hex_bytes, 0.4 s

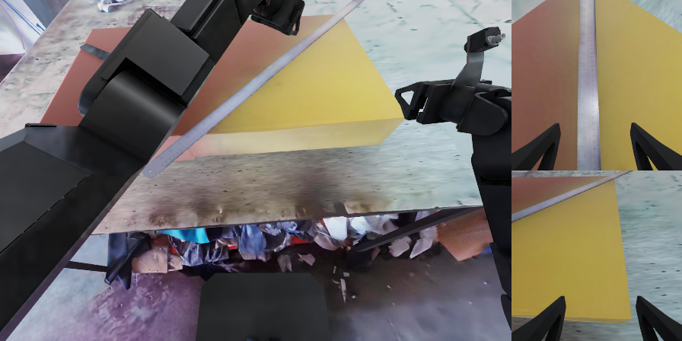R 326 289 353, -13 46 88, 99 1 14, 63. L 69 259 563, 44 73 52, 76 0 -65, 63. Base. Camera 503, -1 86 50, 100 1 0

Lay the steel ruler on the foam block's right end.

8008008008008008005B77ED7D77FB8028077EE5D4800800800
